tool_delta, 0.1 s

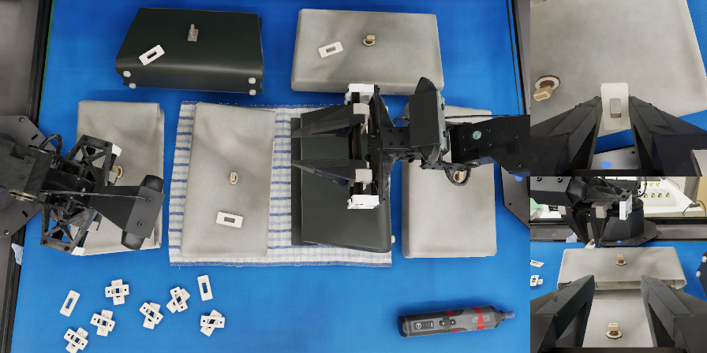R 40 567 159, -100 2 1, 1 0 100, 31. L -247 679 106, -1 100 1, -29 0 -96, 17. Camera 778, -1 98 21, 100 1 0

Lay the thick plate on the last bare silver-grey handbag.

R499498499501500499500 L499500502500499500484
